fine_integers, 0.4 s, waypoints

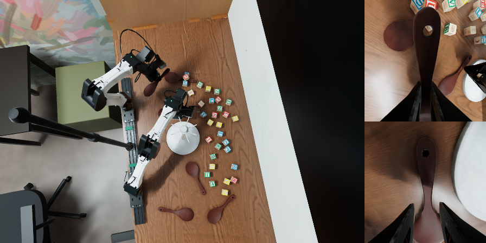R 318 156 50, 13 -1 -99, -25 -97 -2, 33. L 231 354 160, 47 -13 -87, 44 -82 36, 13. Camera 299 -120 1261, 3 18 -98, 99 -15 0
31771,15580,5032,-31082,3917,-1986,3278,23118,35436,16018,27009,7801,6250,1349

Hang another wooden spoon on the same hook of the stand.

31508,15501,1357,-31485,4259,-1556,3400,23101,35416,15991,27007,7801,6243,0
